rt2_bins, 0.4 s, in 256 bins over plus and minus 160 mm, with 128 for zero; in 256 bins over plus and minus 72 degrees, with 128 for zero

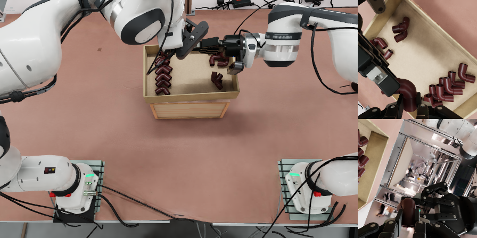R 427 0 410, 0 100 0, -37 0 93, 22. L 429 39 403, 19 -15 -97, -70 68 -24, 23. Camera -55 34 1047, 32 2 -95, -1 -100 -2

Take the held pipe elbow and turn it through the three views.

0 129 127 129 128 128 128 254 128 127 129 128 128 128 139
